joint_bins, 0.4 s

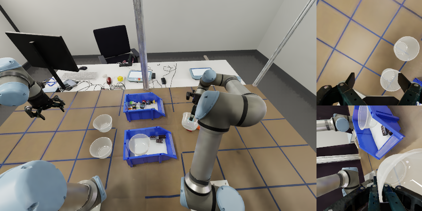R joints 73 -58 77 -48 -78 -84, 455 -317 199, -76 45 -47, 40 -24 -88, 7. L joints -60 -78 -100 -89 90 -1, 425 472 348, 4 2 -100, 52 -85 0, 90. Camera -48 -67 901, 67 -4 -74, -6 -100 0

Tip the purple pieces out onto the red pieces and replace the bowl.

129 113 142 110 127 133 19 128 128 128 128 128 128 255
